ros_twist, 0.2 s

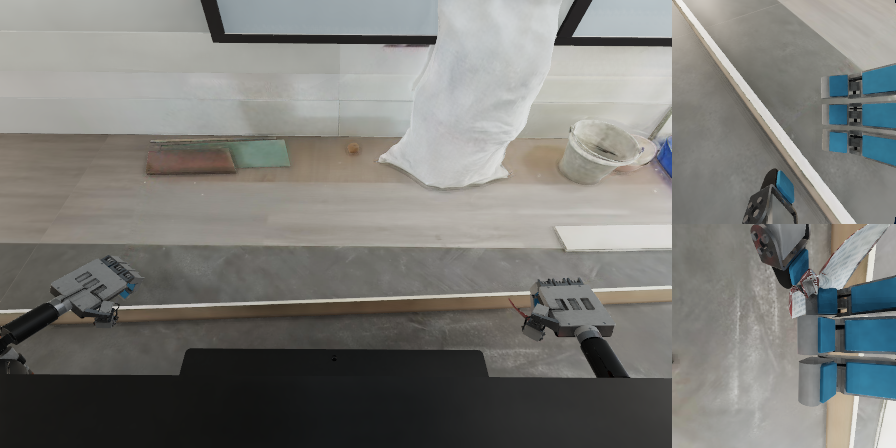R 400 -511 147, -27 -16 -95, -75 65 11, 0, tips -98 -72 131, -85 -89 119, -50 -86 89, -25 -101 84. L 464 619 90, -11 50 -86, 99 5 -10, 50, tips -101 60 139, -105 125 139, -78 140 137, -48 151 132. Base. Camera 131 -2 953, 59 0 -81, 0 -100 0

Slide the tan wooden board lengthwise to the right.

right_twist: {linear: {x: 0.028, y: 0.275, z: 0.102}, angular: {x: 0.06, y: -0.03, z: 0.68}}
right_gripper: {position: 0.000}
right_thumb: {thumb_x: 0.000, thumb_y: 0.000, thumb_z: 0.000}
right_index: {index_x: 0.000, index_y: 0.000, index_z: 0.000}
right_middle: {middle_x: 0.000, middle_y: 0.000, middle_z: 0.000}
right_ring: {ring_x: 0.000, ring_y: 0.000, ring_z: 0.000}
left_twist: {linear: {x: 0.001, y: 0.003, z: -0.084}, angular: {x: 0.01, y: 0.00, z: -0.01}}
left_gripper: {position: 0.046}
left_thumb: {thumb_x: 0.001, thumb_y: 0.008, thumb_z: -0.004}
left_index: {index_x: 0.015, index_y: -0.023, index_z: -0.009}
left_middle: {middle_x: 0.014, middle_y: -0.024, middle_z: -0.009}
left_ring: {ring_x: 0.013, ring_y: -0.024, ring_z: -0.012}
cmd_vel: {linear: {x: 0.000, y: 0.000}, angular: {z: 0.00}}
